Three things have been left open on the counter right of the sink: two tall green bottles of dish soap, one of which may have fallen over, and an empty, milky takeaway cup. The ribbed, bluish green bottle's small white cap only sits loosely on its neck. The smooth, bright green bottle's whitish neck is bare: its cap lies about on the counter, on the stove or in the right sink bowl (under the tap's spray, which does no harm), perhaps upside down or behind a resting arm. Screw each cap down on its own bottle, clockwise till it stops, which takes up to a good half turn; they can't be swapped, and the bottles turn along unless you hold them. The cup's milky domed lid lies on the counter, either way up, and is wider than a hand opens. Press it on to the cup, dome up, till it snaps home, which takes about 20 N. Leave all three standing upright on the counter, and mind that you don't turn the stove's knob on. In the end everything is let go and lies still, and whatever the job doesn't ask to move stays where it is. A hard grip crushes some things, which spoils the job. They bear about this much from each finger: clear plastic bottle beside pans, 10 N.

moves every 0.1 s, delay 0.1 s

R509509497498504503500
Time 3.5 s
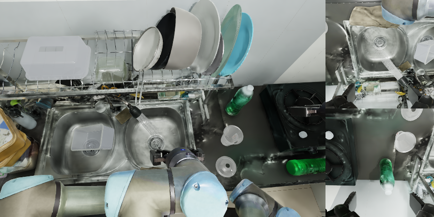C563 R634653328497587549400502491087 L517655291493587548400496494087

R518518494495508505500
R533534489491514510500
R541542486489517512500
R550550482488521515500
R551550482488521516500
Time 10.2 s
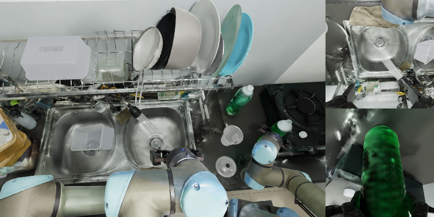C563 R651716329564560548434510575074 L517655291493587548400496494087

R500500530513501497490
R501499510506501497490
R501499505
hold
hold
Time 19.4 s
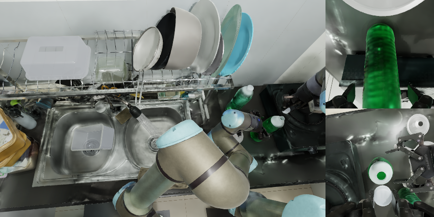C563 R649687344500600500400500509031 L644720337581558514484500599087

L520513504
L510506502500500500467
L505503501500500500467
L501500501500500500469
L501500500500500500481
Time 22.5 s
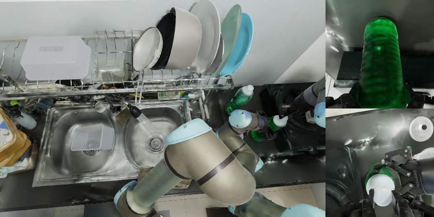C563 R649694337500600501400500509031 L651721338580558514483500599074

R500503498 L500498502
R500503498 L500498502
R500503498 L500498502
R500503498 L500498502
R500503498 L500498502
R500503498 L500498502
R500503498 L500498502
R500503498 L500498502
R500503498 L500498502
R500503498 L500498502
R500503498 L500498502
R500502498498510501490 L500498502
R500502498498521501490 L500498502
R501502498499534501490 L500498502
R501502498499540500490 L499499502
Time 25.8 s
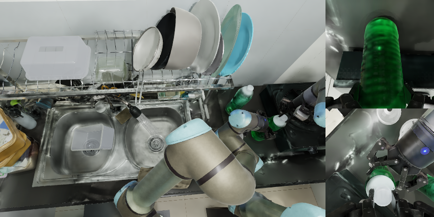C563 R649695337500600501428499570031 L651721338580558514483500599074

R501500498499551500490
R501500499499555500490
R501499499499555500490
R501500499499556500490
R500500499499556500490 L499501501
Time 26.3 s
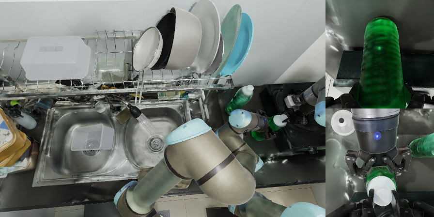C563 R649694337500600500501500600031 L651721338581557514483500599074

R500500499499556500490 L499502501
R500500498499556500490 L499502501
R500501498499547500490 L499502501
R500501498499539500490 L499502501
R500499499500521500490 L499502501
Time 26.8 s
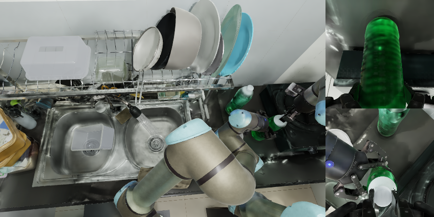C563 R649694337500600500574500567031 L651721338581557514483500599074

R501497499500509501490 L499502501
R501497499 L499502501
R501498499 L499502501
L498503501
L498503501
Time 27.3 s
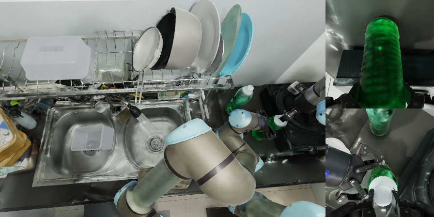C563 R649694337499600500582501557031 L651720338581557514483500599074

L498503501
L498503501
L498503501
L498503500
L498503500
L498503500
L499503501
L499503501
L499503501
R501502500500501499514 L499508501
R501506500 L498512501
R501505500500500499518 L498515501
R500502500499500500511 L498513500
R500482501 L499508499499501500514
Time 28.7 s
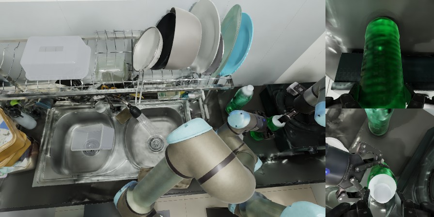C563 R649695337500600500582500557047 L650723339581557514483500598074

R500465501 L498505499499501500506
R488464519501497500500 L492498497499501500513
R475476535501495501500 L486494496500500501507
R462496553500493501500 L468481493500500501505
R460504556499493501500 L456472492
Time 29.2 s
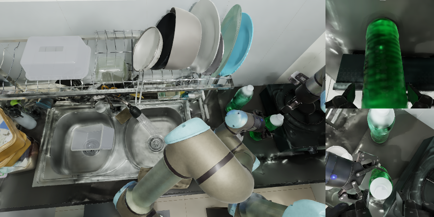C563 R644684345499600500580500560049 L647722338581557514483500599087

R458508559499493500500 L450478515500489499500
R459503560500493499500 L455492539500478497500
R461503556500494499505 L451505555500467495500
R464505551500494500505 L443509552500465494500
R474505538500496500506 L448510551500471494500
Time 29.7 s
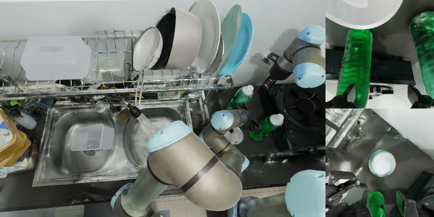C563 R626686370500600499574501568051 L626714351576553537457500590087

R480503528 L458510554500478495500
R491501513 L475509546502485498500
R496501506 L483508534504486500500
L494506516503492501500
L498505506501497501500
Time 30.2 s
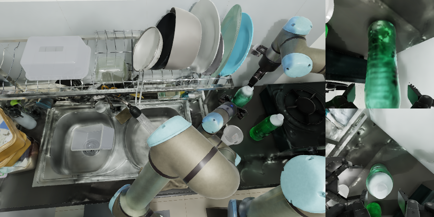C563 R619687379500600500572500570054 L611716371564547561431501572087

L501504499
L500505499
L500504499
L500504499
L500504499
L500503499
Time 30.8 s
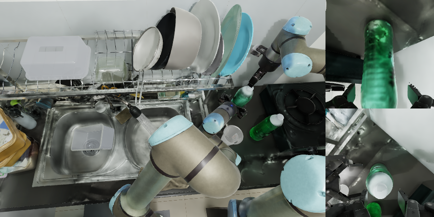C563 R619687379500600499572501570054 L611717372563547562430500571087

hold
hold
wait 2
L506504505
L513508511
R501512498500499500494 L521513518
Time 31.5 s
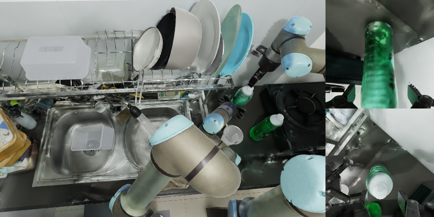C563 R619687379500600500572501570054 L612718372563547562430500571087

R502525495500499500494 L524515520
R502530494500500500492 L520514518
R502524496 L515511514
R501512498500500500467 L507506507500499500468
R501506499500500500469 L503502503500499500468
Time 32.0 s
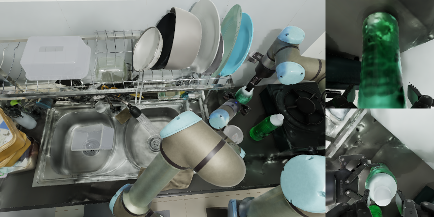C563 R620696378500600499571501570046 L620724379563547562430500572086

R501501500500500500469 L500500501500500500469
R501502500500500500484 L500500501500500500479
R501502500500500500485 L501500501500500500479
R501502499500500500485 L500500501500500500479
R501502499
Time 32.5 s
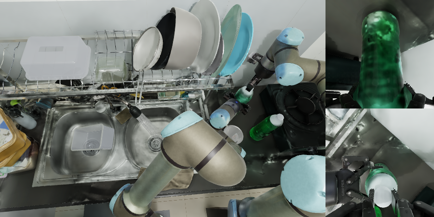C563 R620697378500600500571500570031 L621724380563547562430500571075

R501502499
R501502499
R501502499
R500502499
R500502499
R500502499
R501502499
R501502499
R500502499
R500502499
R500499500499515500490 L500499500
R501496501500530500490 L500497500
R501496501500548500490 L500497500
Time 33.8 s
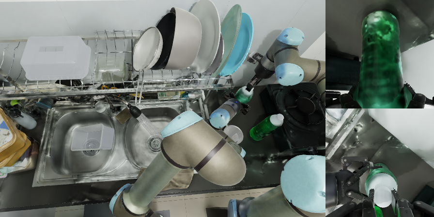C563 R620697378500600500578500563031 L621724380563547562430500572075

R501497501500553500490 L500497500
R501497501500558500490 L500498500
R501497501501558500490
R501498501501558500490
R502498500501558500490
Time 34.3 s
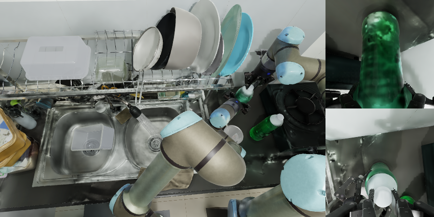C563 R620696378500600499599500484031 L621724380563547562430500571075

R502498500500550500490
R502498500501541500490
R501496500501522500490
R501495500501509500490
R501495500
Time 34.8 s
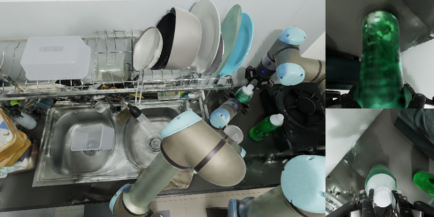C563 R620696378500600500570500429031 L621724380563547562430500571075

R501496500
R501497500
R501497500
R501497500
R501497500
R500498500
R500498501 L499502500
L499502500
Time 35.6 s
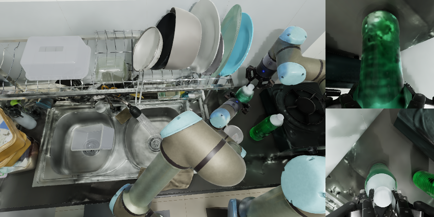C563 R620695378500600500570500429031 L621723380563547562430500571075

L499503500
L499503500
L499503500
L499503500
R500501500500501500514 L499504499499500500514
R500502500500500500505 L498505499
R500499500500500500518 L495503496499500500512
R500497499499500500511 L493499493500499500505
R499480497499500500512 L482489482
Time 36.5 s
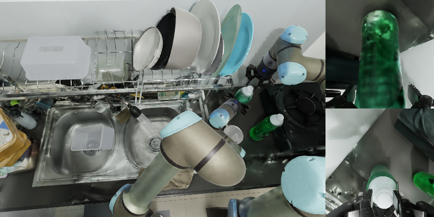C563 R620694379500600501570501429042 L620724379563547562430500571087

R498465496 L473479473
R488479475503499493500 L459480459
R478506455506499486500 L454486452501499500500
R473533438509499482500 L448501448500498500500
R476538440509499484500 L446508450500496500500
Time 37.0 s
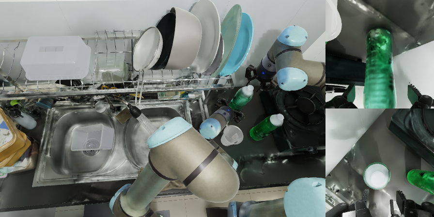C563 R616688369511599507570497429049 L605718364562547563429500571087

R479541438508498486500 L443515453500496500500
R479539436507498487500 L441514455500496500500
R479536435505496488505 L438512459498496498500
R477535435504495488505 L435510461497495497500
R475538438500495486507 L432508467495494495500
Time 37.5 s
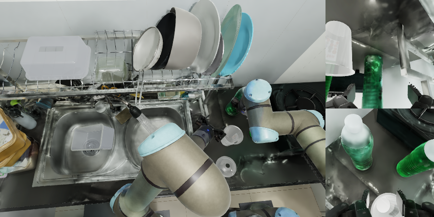C563 R606703342531593520572491431051 L578724344559548566425501566087

R473543441498496485500 L431508470493494494500
R474551447498498483500 L428507479488492488500
R477556450499499483500 L426506484485490485500
R481560453501500482500 L424502492482484479500
R483560453501500482500 L424498494480479476500
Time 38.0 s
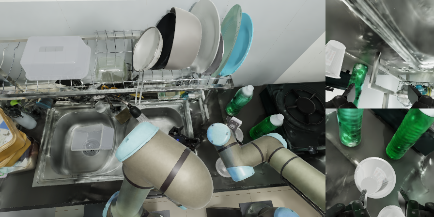C563 R594723318551583522570474434056 L546727333558549565419524554087

R484556456501498483500 L429493495480472474500
R484552459500498484500 L433492494480468475500
R488539468499497488500 L451493497485474481500
R491530475498498491500 L462495501490482485500
R496514488498499495500 L483498502496493492500
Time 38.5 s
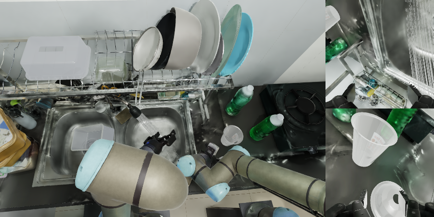C563 R587744302568569525564461434056 L517725331547550573422562509087

R500508493498500497500 L492499500498497496500
R502502498
R503503497
R502503497
R502503497
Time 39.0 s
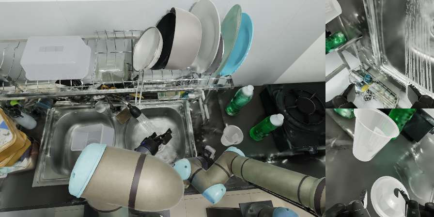C563 R586746300570567525564458435056 L514724331547549573425566504087

R502502498
R501501498
hold
hold
hold
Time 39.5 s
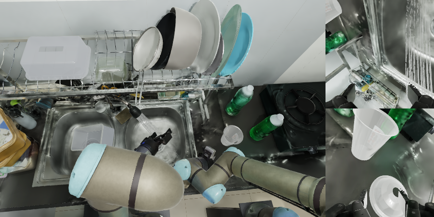C563 R586747299570567524563457435056 L514724331547549573425566504087

hold
R508507503
R515514505
R520518507
R519517506
R514512505
R510509504
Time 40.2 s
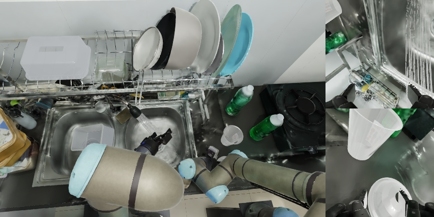C563 R592753301570567524563457436056 L514724331547549573425566504087

R504503503
R503502501
hold
hold
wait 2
R500499501500500500484
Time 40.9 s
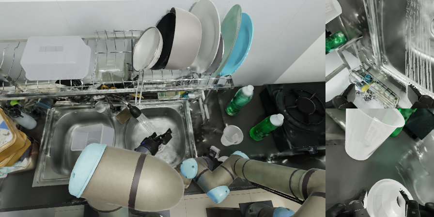C563 R594754302570567524563457436056 L514724331547549573425566504087

R500499501500500500484
R500499501500500500485
R500500501501500500489
R499500500501500500489
R499500500500500500489
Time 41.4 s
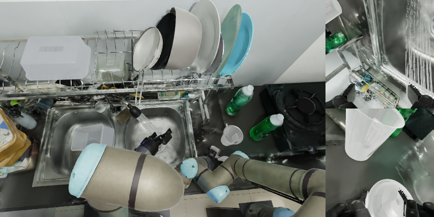C563 R594754302570567524563458435052 L514724331547549573425566504087

hold
hold
hold
hold
R501487500
R501474500
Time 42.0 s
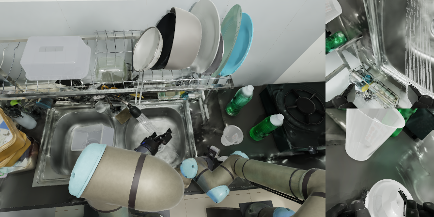C563 R594754302570567524563457436051 L514724331547549573425566504087

R498452504501495501490
R496441508502491501490
R494429511502488501490
R493427511501488500490
R498446528500491500490
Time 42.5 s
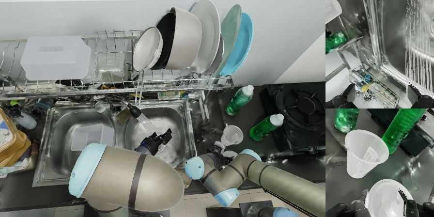C563 R593731305567567532570459442051 L514724331547549573425566504087

R503467544500494499490
R507493546
R505502535499499500490
R503506516
R501502507
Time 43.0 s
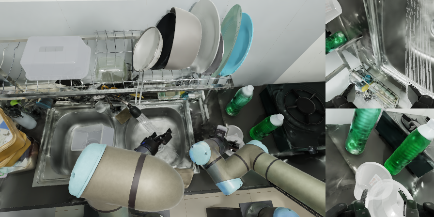C563 R594721320564567537574458447051 L514724331547549573425566504087

hold
hold
hold
R504502515
R508504530
R512508543
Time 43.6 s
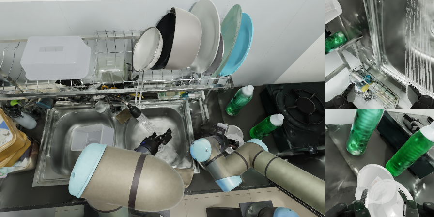C563 R595721323564568537574459447051 L514724331547549573425566504087

R513509544
R509512529
R505514513
R500511500
R500506500
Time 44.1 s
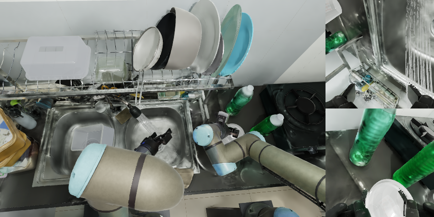C563 R599725336564568537574459447051 L514724331547549573425566504087

hold
hold
R500501500499500500514
R500501501
R500501502499500500515
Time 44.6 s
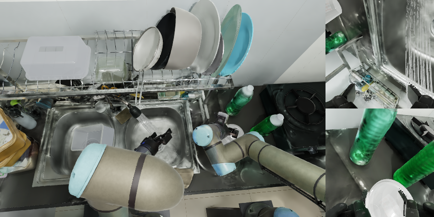C563 R599726337564568536574458447055 L514724331547549573425566504087

R501501502500500500507
R501506501
R501511501
R501513500
R500510500
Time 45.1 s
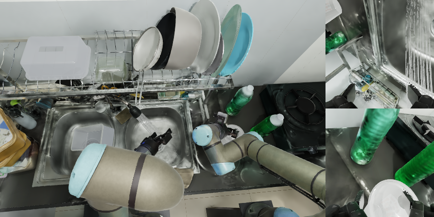C563 R599728337564568536574459447066 L514724331547549573425566504087

R500502498
R500495499
R500495498
R500497500
hold
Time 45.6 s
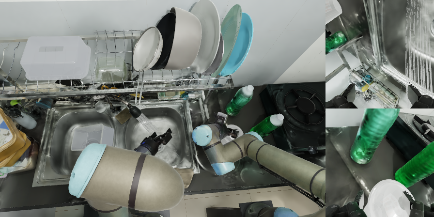C563 R599729337564568536574458447066 L514724331547549573425566504087

hold
R499498499498500497493
R497497498496500494493
R497497499497500495474
R499500500499499498481
R501501500500500500481
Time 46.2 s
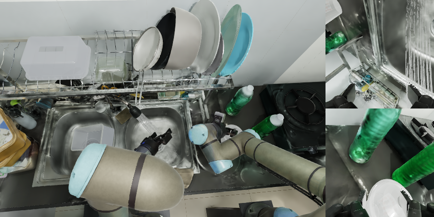C563 R598728337567566534572453449055 L514724331547549573425566504087

R501501500500500500489
R501496500500500500489
R501491500500500500489
R501491500
R500495500
